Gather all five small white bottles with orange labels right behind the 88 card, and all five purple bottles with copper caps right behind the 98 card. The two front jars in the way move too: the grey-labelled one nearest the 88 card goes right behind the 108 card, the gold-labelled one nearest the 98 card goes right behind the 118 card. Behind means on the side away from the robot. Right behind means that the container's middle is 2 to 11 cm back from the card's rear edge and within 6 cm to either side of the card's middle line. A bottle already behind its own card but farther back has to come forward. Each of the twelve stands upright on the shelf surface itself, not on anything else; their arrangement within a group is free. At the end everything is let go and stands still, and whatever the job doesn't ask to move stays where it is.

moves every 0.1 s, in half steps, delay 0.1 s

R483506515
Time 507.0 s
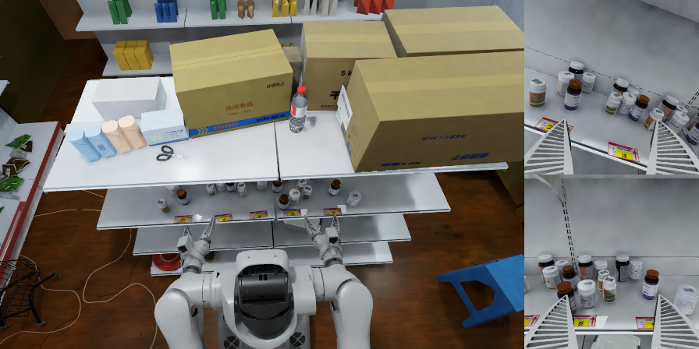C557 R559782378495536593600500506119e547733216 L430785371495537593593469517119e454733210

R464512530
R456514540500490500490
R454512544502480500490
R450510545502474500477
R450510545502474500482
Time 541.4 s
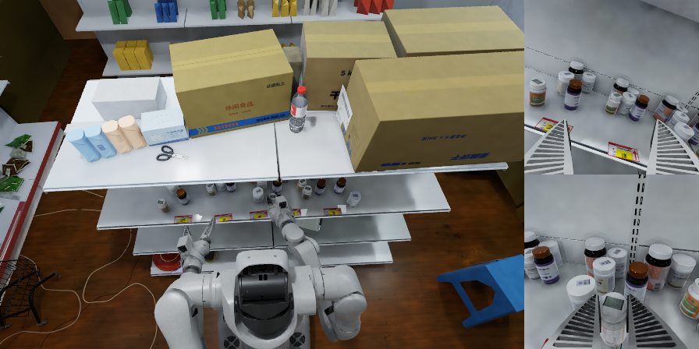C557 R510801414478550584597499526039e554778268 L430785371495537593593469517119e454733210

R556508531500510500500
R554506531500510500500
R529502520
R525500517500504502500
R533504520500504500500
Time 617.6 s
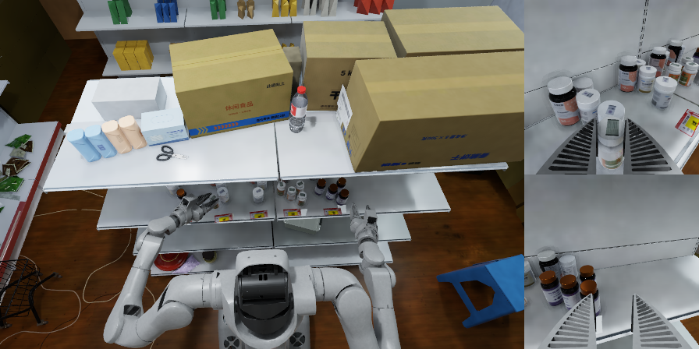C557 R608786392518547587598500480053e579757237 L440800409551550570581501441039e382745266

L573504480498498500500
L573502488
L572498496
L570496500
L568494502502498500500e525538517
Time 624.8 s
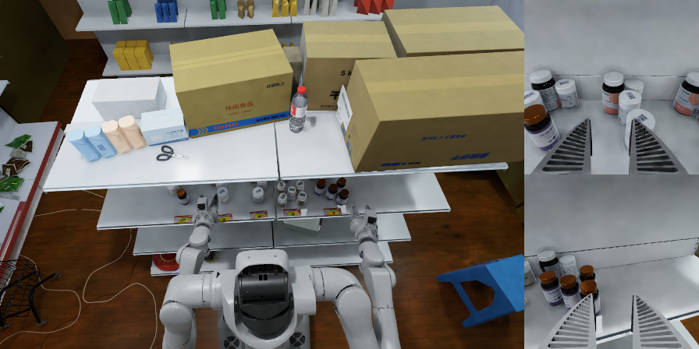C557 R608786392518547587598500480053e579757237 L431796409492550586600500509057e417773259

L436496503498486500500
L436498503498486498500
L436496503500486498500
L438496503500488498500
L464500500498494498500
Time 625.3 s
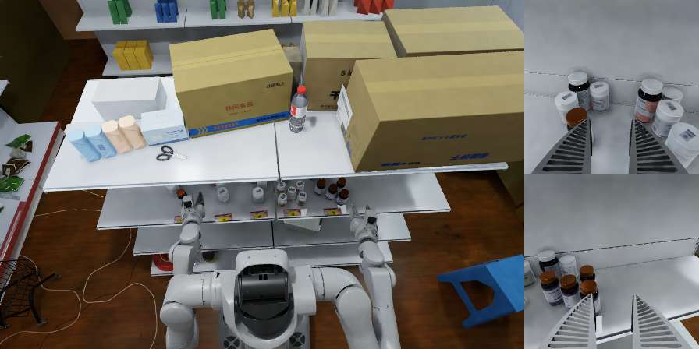C557 R608786392518547587598500480053e579757237 L413794410480549585597501523057e419773261

L476500501498496498500
L472498502500496498500e484496503
L470498502500496500500e480494501
L472496502500496502500
L482498505
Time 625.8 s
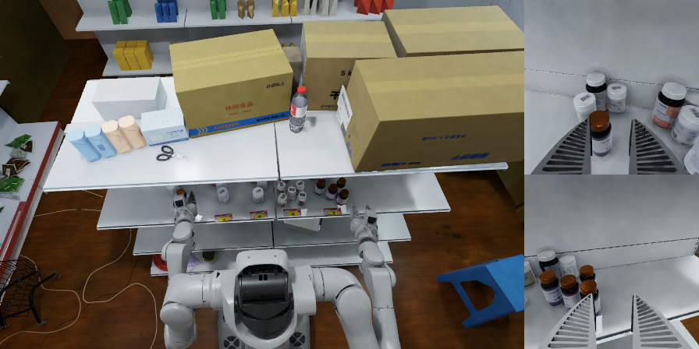C557 R608786392518547587598500480053e579757237 L403794410476550583596501528057e417773262

L486504505500498498500
L492506506
L496502506e484494501
L496500506500498498500e482492501
L490500503
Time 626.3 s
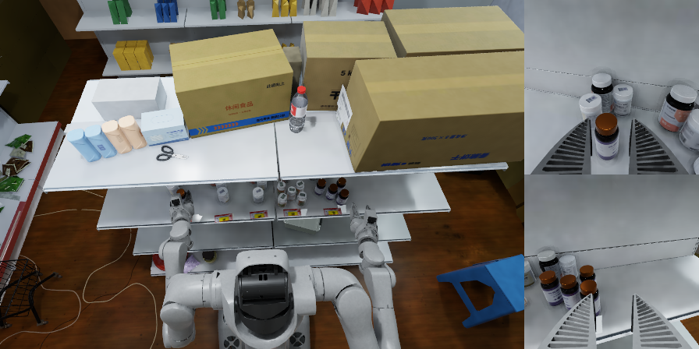C557 R608786392518547587598500480053e579757237 L400795411474550582595500530057e415773263

L492500506
L494500506
L500500504
L504498504
L504498502
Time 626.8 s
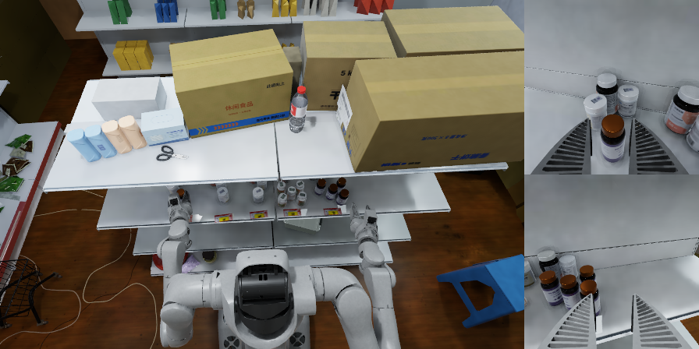C557 R608786392518547587598500480053e579757237 L397795412473550582595500531057e413772264

L506498502
L506500502
L506500500
L504500500
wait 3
L499514512
L495526524
L487530527
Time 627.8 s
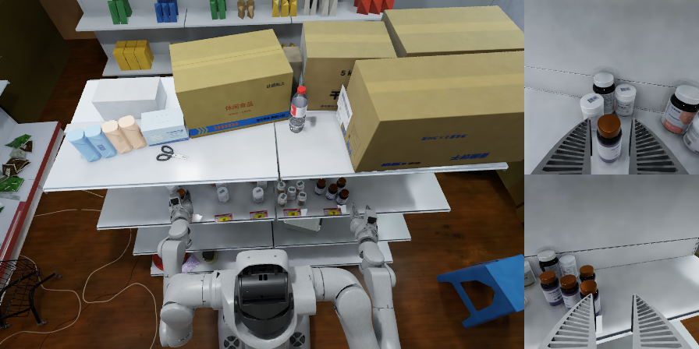C557 R608786392518547587598500480054e579757237 L398797414475551582595499530057e413772264

L485526527
L487518521
L487512517
L491508512
L492504506
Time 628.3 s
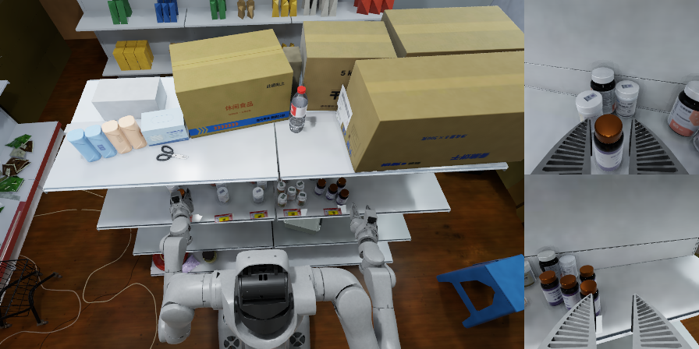C557 R608786392518547587598500480054e579757237 L396803419475551582595499530057e411772267

L494500504502498502494
L494498502502498502494
L494500500500498502488
L492502498498498502488
L494502498500498502488
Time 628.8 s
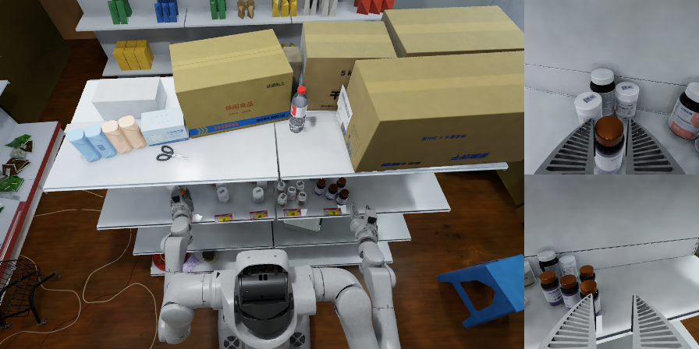C557 R608786392518547587598500480054e579757237 L396803420474550583595499530044e411772267

L496500498500500502488
L498502500500500500494
L498502500500500500494
L498472500500500500494
L498442500500500500504
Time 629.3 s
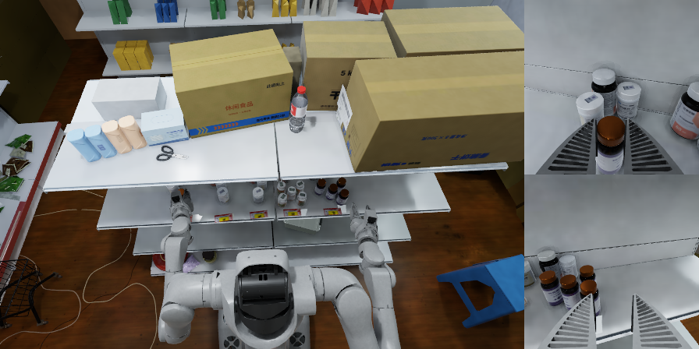C557 R608786392518547587598500480054e579757237 L395802419473550582595500531040e411772268

L506450504
L506478504
L506494502
L504496502
L504496502
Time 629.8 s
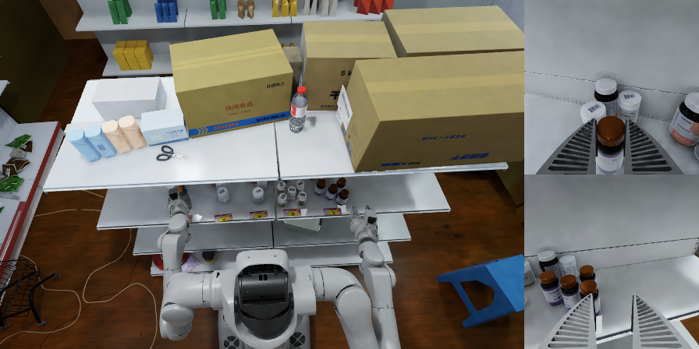C557 R608786392518547587598500480054e579757237 L395796419473550582595500531040e412773270

L504496502
L504496500
hold
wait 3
L522502493498502500500
L545502486500504500500
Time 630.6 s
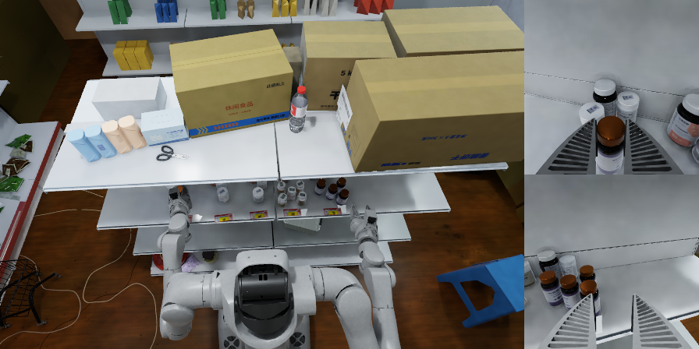C557 R608786392518547587598500480054e579757237 L396795419473550583595500531040e412773270

L563502481500508500500
L561502477500508500500
L561500479500508502500
L561500479500508502500
L561498479502508500500
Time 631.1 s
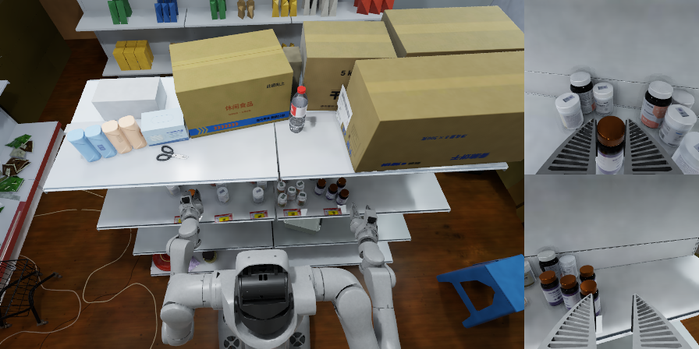C557 R608786392518547587598500480054e579757237 L413796415480551584597500523040e414773266

L561498479502510500500e489488477
L561500479500510502500e483488481
L565500481500512502500
L569498484502514500500
L567498484502514500500
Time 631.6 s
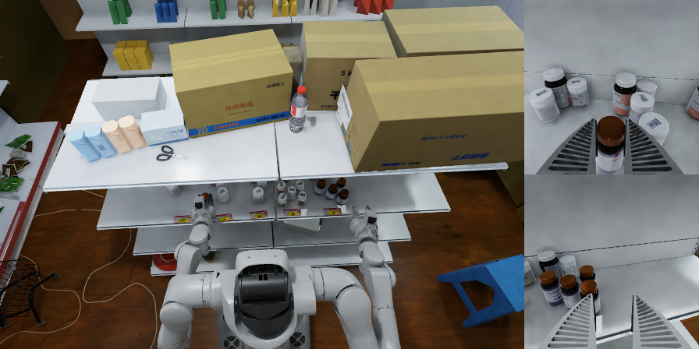C557 R608786392518547587598500480054e579757237 L430796410488550586599500514040e413771262

L565498483500514502500
L565498487500514502500
L565500487502514502500
L565500489502514502500
L567498492500514500500
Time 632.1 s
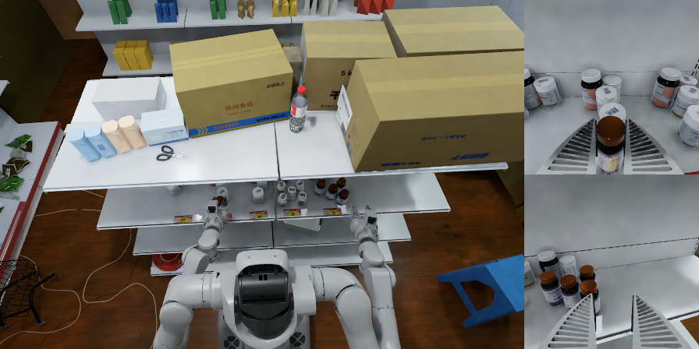C557 R608786392518547587598500480054e579757237 L448797406500550586600500501040e411770261

L566496494502514500500
L566496496502516502500
L564496497502516502500
L564496499502514502500
L566498500502514502500
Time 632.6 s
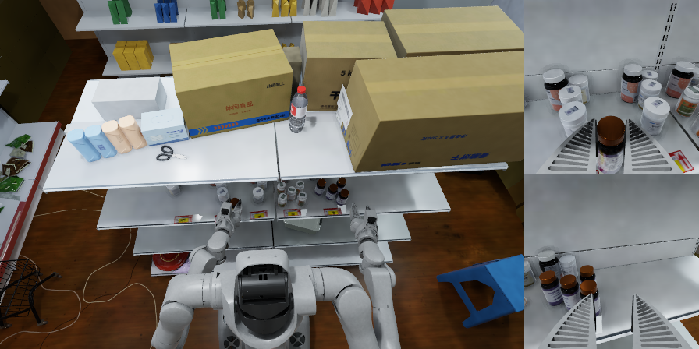C557 R608786392518547587598500480054e579757237 L467797403512550586599499487040e410771265

L564500499502516502500
L562500499500516502500
L564500499500516502500
L568498500502514502500
L568500500502514500500
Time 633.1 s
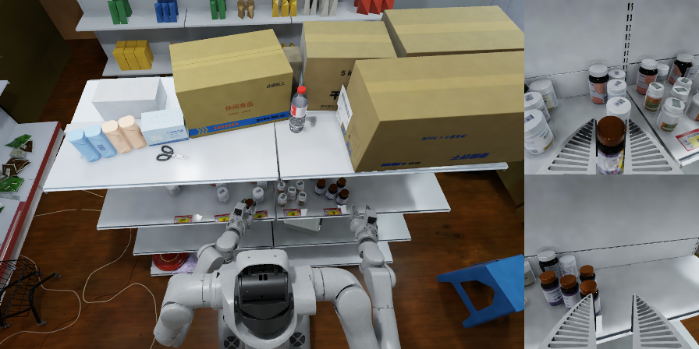C557 R608786392518547587598500480054e579757237 L485797402524550583596499473040e410773273

L562500503502514502500
L564500503502514502500
L566498502502514502500
L566498502502512502500
L566498504502512500500
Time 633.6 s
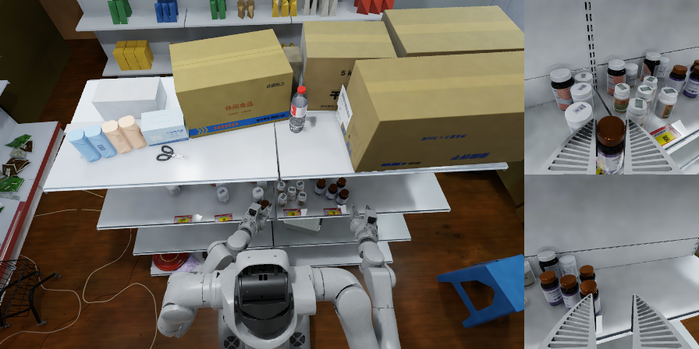C557 R608786392518547587598500480054e579757237 L503797400534550579592500461040e414775282

L566498506500512500500
L566498508500512502500
L568496508502512500500
L568496510502510500500
L567496512502510500500
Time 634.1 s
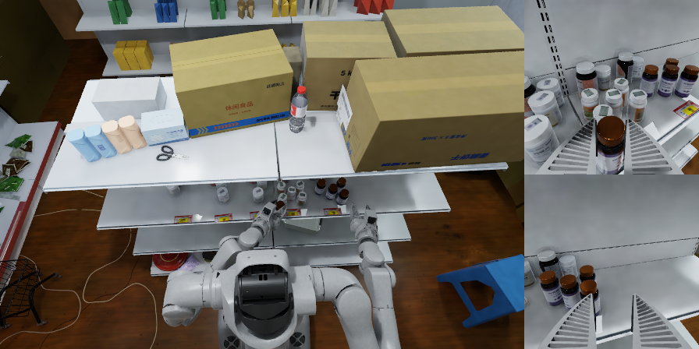C557 R608786392518547587598500480054e579757237 L521798400543551575587499450040e420777292

L567496514502510500500e527500554
L567498514502510502500
L569494514502508500500
L571494512502508498500
L569496514502508500500
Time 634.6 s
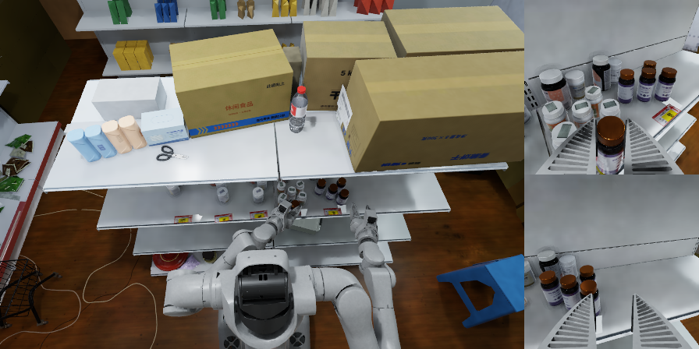C557 R608786392518547587598500480054e579757237 L539799401550551570582500442040e428777303

L569494516502506500500
L571492516502506498500
L569492520502506498500
L569494526502506500500
L566494538502506500500
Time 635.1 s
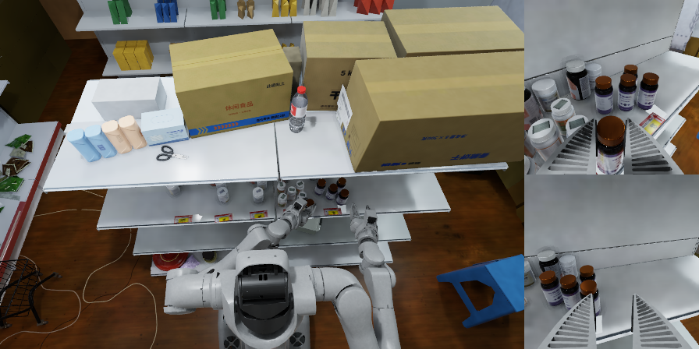C557 R608786392518547587598500480054e579757237 L557799403554551567578499437040e438775312

L562492543504506498500
L534490532
L528494530
L532498534502502500500
L534494534
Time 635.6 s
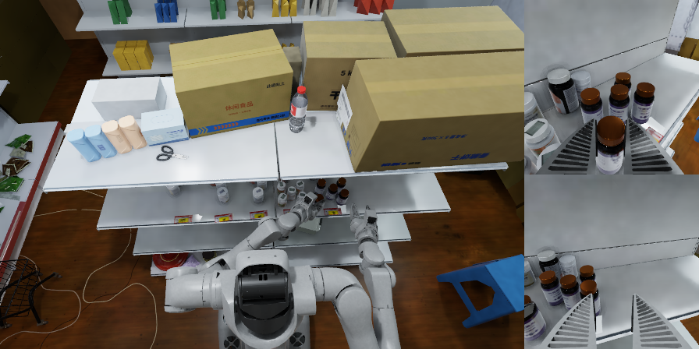C557 R608786392518547587598500480054e579757237 L568800410557550565575500434040e446771321

L521492525
L517498519502502500500
L515504517
L515502519
L513500515
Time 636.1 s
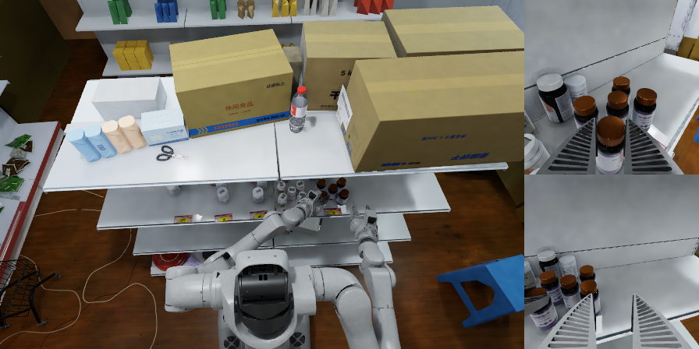C557 R608786392518547587598500480054e579757237 L573801415558551564574500433040e449768326

L511500513
L507500510
L504502506
L502504504
L500508504
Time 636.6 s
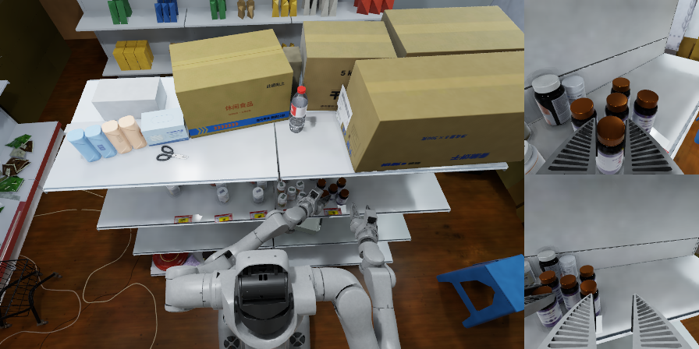C557 R608786392518547587598500480054e579757237 L575801416558550564574500433040e451767327

L498510504
L498506504500500500515
L498504504500500500515
L498502504502500500511
hold
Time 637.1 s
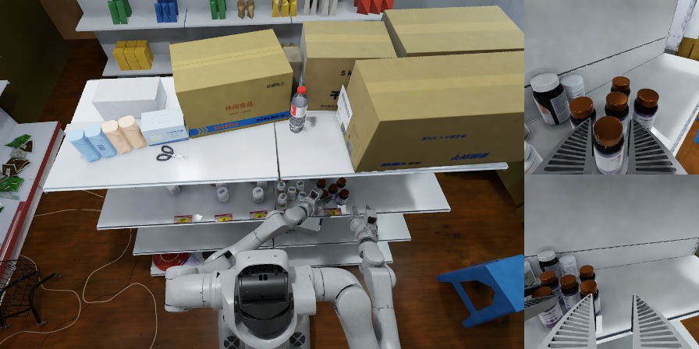C557 R608786392518547587598500480054e579757237 L575803416558550564574500433053e451767327

hold
hold
hold
hold
hold
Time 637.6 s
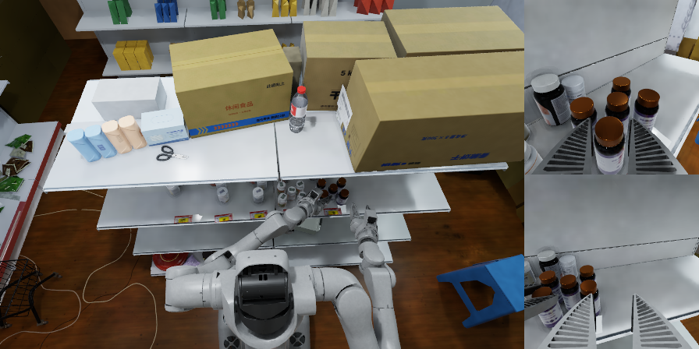C557 R608786392518547587598500480054e579757237 L575803417558550565574500433054e450768326

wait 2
L489488487
L475476475
L462476462
L458482454
L455488450498502498507
L453490449500502498507
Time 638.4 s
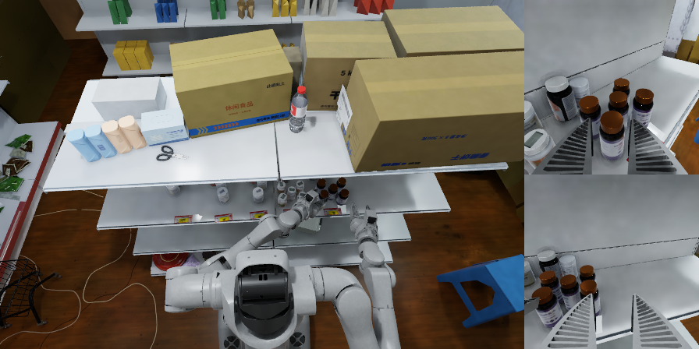C557 R608786392518547587598500480054e579757237 L568796410558549565574501433055e445771322

L453492449500500498508
L457490448500500498505
L457490446500502498507
L457490446500502500506
L457490446500502500505
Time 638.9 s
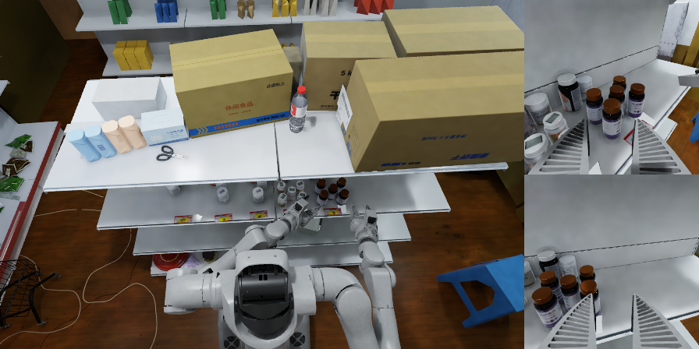C557 R608786392518547587598500480054e579757237 L557792398560546566574500432066e434775312

L459490446
L474498465500500500500
L478500469
L476494471500500498500e465496482
L475492473e463494484
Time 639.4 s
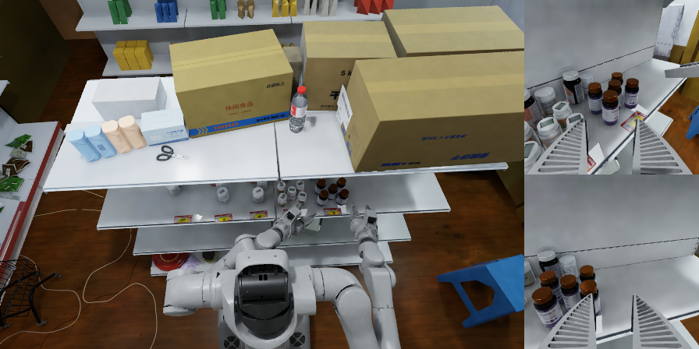C557 R608786392518547587598500480054e579757237 L549790388561545566573500432069e426776304

L483494479
L481482475502502498500
L476472469
L485482477
L497498488
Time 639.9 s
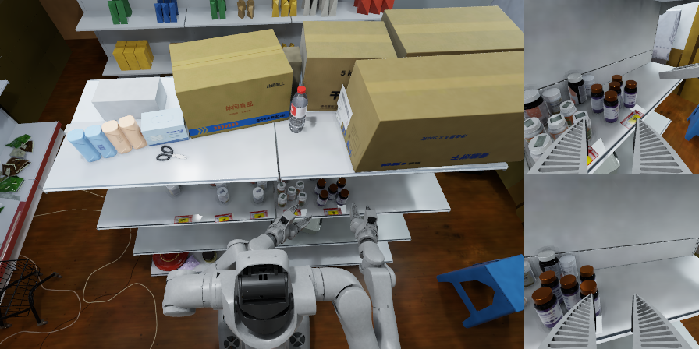C557 R608786392518547587598500480054e579757237 L544785383561543566573500432069e420775301

L498502494
L498502496
L500502496
hold
hold
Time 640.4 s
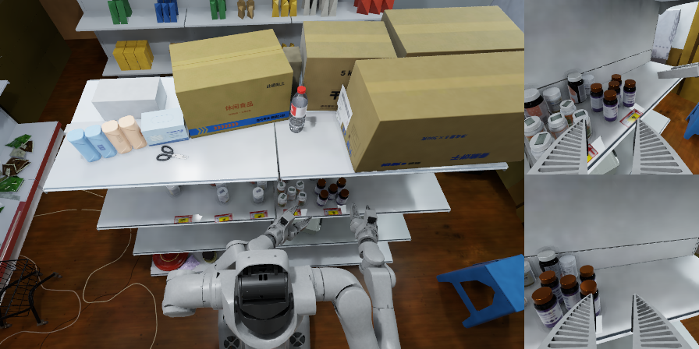C557 R608786392518547587598500480054e579757237 L544785382561544566573500432069e420775300

hold
hold
hold
hold
hold
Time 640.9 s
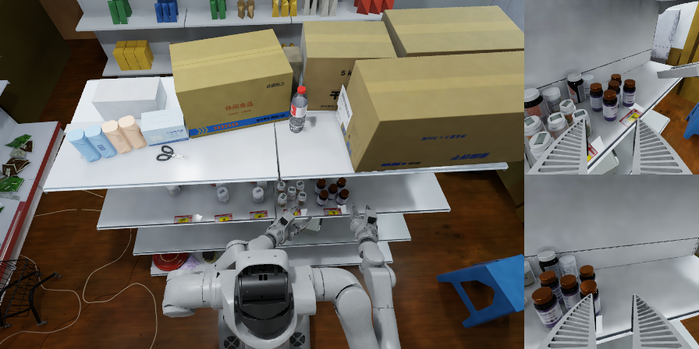C557 R608786392518547587598500480054e579757237 L544785382561544566573500432069e420776300

hold
hold
hold
hold
hold
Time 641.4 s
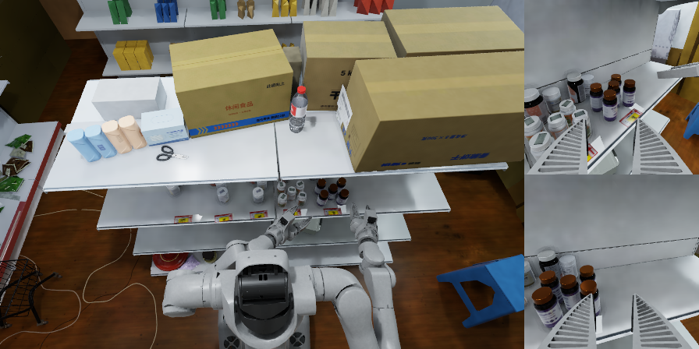C557 R608786392518547587598500480054e579757237 L544785382561544566573500432069e420776300

hold
hold
hold
hold
hold
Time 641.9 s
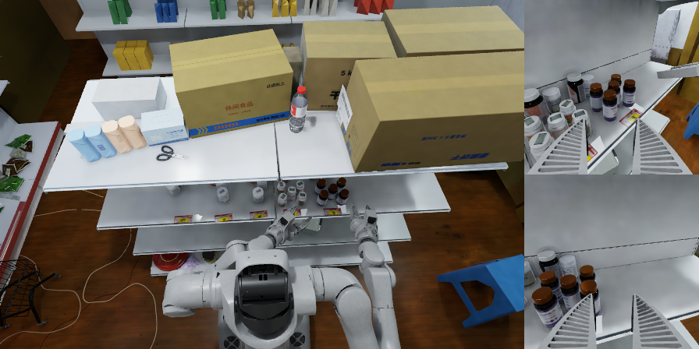C557 R608786392518547587598500480054e579757237 L544785382561544566573500432069e420776300

done
